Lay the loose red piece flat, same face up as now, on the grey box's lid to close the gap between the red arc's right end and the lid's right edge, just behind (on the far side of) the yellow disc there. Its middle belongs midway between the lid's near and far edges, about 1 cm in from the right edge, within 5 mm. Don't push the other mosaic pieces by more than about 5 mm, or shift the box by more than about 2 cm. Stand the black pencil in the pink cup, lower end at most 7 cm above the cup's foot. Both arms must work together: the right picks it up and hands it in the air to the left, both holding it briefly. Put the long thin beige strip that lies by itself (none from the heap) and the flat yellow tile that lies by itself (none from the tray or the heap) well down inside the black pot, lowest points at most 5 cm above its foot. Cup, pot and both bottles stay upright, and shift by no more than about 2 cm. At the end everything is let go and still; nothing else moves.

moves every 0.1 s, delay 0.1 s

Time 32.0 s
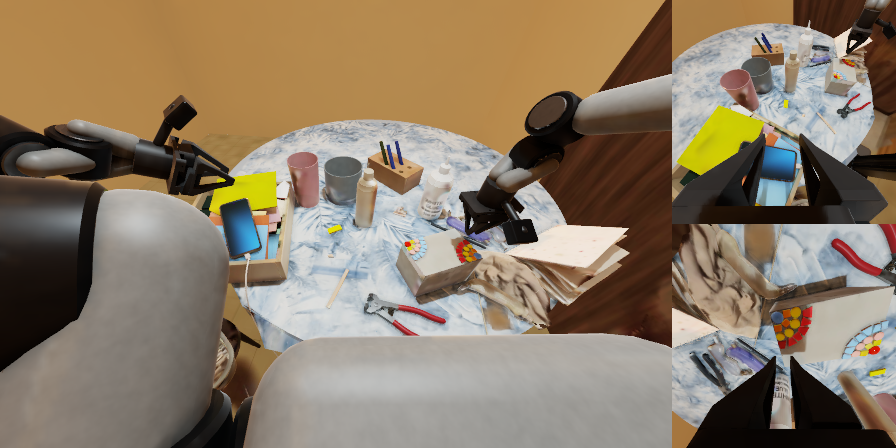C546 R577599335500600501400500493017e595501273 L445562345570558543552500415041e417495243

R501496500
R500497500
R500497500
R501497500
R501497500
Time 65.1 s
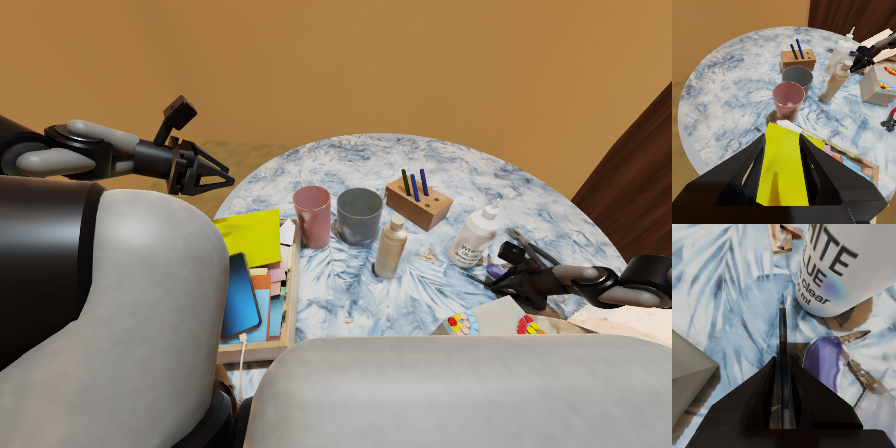C546 R597635321458585533562500579016e613519259 L446565347569558544553500415041e418497244

R500499500500500500492
R500499500500500500494
R500499499500500500494
R500499500500500500495
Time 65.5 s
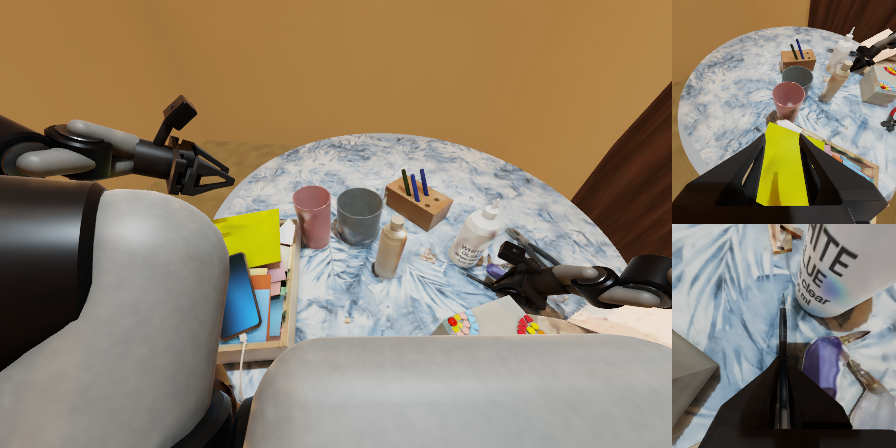C546 R597635321458585533562500579009e613519259 L446565347569558544553500415041e418497244

R501499500500500500495
R501499500500500500504
hold
hold
hold
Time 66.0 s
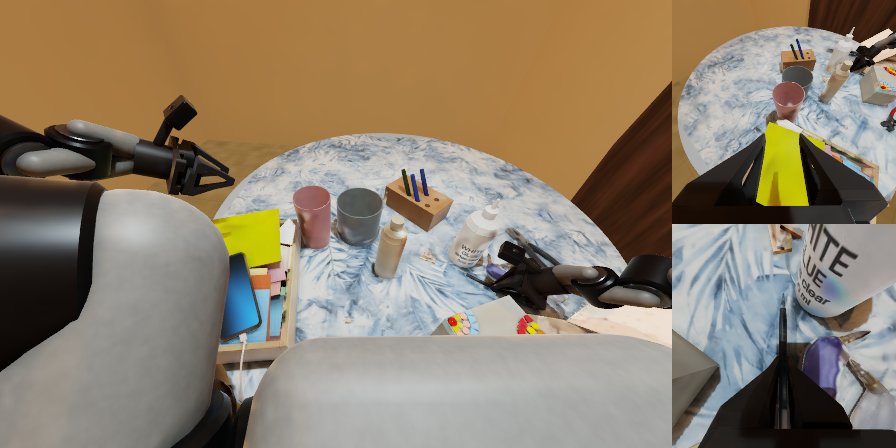C546 R597635321458585533562500579009e613519258 L446565347569558544553500415041e418497244

R500490500 L507497499499500499500
R500481500 L514494499498500497500
R498463500 L531488499497501494500
R498450499 L542482500497501492500
R485444501505500506500 L554478500496502490500
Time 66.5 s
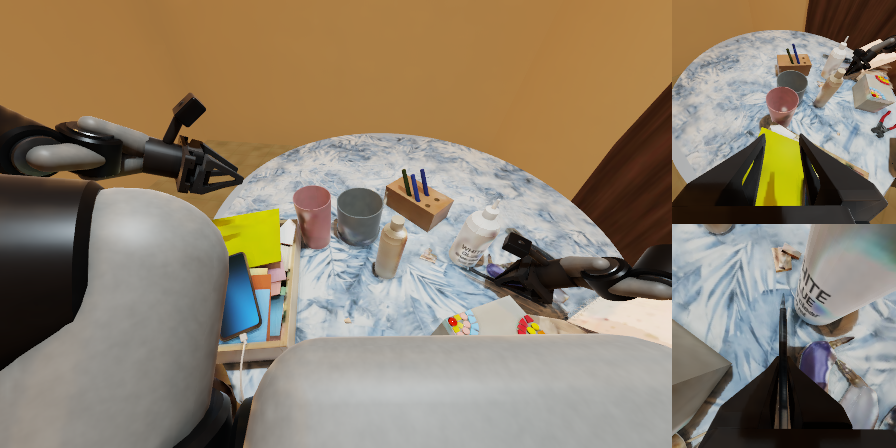C546 R596626321457584533561500579009e613514253 L453563346572555541553494416041e418498244

R474443504510499512500 L556478499495502490500
R463449499510498516500 L559477499496502489500
R459452499510497517500 L558477499495502489500
R459450505512497518500 L558478498495503489500
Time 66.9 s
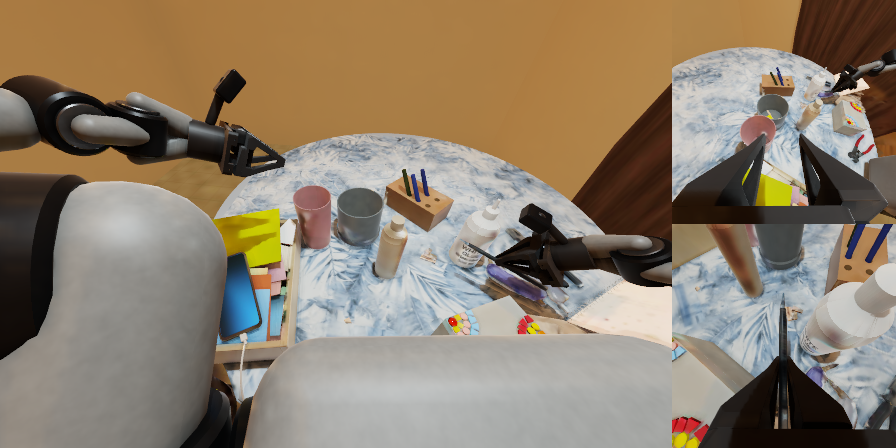C546 R584604322443571541560501580009e611508239 L476555346581547536550480415041e415502247

R460451507512497517500 L559477498495503489500
R463452512512498517500 L560478497495503489500
R464451517512497517500 L560477497495503488500
R468450524512497517500 L560477496495503487500e503541542
